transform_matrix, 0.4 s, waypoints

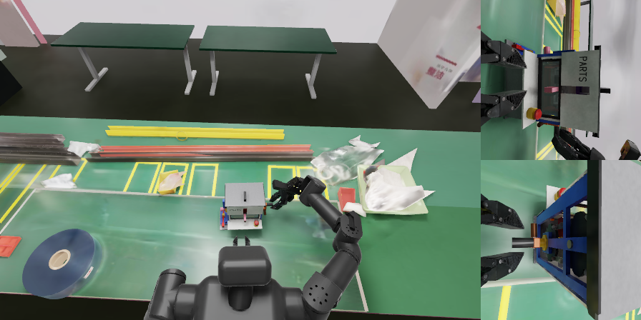R 550 -166 160, -4 49 -87, 100 8 0, 40. L 336 6 159, 97 7 -24, 8 -100 2, 40. Camera -105 0 1324, 64 2 -77, 4 -100 1
right matrix: -0.070 0.997 -0.039 0.550 0.866 0.080 0.494 -0.166 0.495 0.001 -0.869 0.160; gripper: 0.040
left matrix: 0.235 0.080 0.969 0.336 0.036 -0.997 0.073 0.006 0.971 0.017 -0.237 0.159; gripper: 0.040

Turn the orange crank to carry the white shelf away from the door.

right matrix: -0.072 0.997 -0.034 0.553 0.863 0.080 0.499 -0.183 0.500 0.006 -0.866 0.190
left matrix: 0.235 0.080 0.969 0.336 0.034 -0.997 0.074 0.006 0.971 0.016 -0.237 0.160
